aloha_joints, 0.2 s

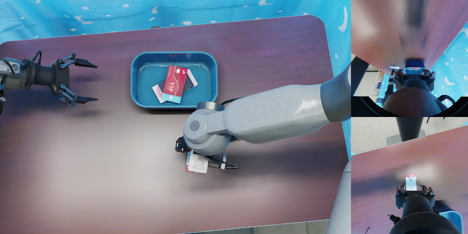R joints 28 64 -101 111 -8 -12 -52, 306 -61 40, 0 1 -100, 21 98 1, 68. L joints 6 -36 47 -65 142 14 -67, 493 193 123, 0 -79 -62, 100 0 0, 89. Camera 152 7 1222, 21 -1 -98, -7 -100 0
[0.112, -0.632, 0.823, -1.127, 2.470, 0.242, -1.162, 0.99, 0.486, 1.109, -1.762, 1.932, -0.142, -0.206, -0.913, 0.76]

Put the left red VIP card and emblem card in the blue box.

[0.112, -0.632, 0.823, -1.127, 2.470, 0.242, -1.162, 1.00, 0.473, 1.111, -1.770, 1.932, -0.153, -0.216, -0.904, 0.78]
